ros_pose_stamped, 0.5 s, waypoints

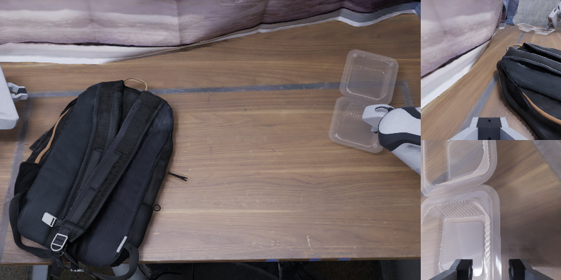R 600 -434 36, 35 32 -88, -31 -85 -43, 33. L 715 478 96, 34 -75 -57, -91 -41 0, 0. Camera 15 27 1136, 47 -2 -88, -3 -100 0
right_pose: {position: {x: 0.6001, y: -0.4344, z: 0.0359}, orientation: {x: -0.950, y: 0.192, z: -0.145, w: 0.197}}
right_gripper: {position: 0.0328}
left_pose: {position: {x: 0.7145, y: 0.4785, z: 0.0956}, orientation: {x: 0.743, y: -0.483, z: 0.390, w: 0.251}}
left_gripper: {position: 0.0000}

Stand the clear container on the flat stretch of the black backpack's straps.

right_pose: {position: {x: 0.6022, y: -0.4337, z: 0.0321}, orientation: {x: -0.950, y: 0.195, z: -0.145, w: 0.198}}
right_gripper: {position: 0.0142}
left_pose: {position: {x: 0.7144, y: 0.4784, z: 0.0955}, orientation: {x: 0.743, y: -0.483, z: 0.390, w: 0.251}}
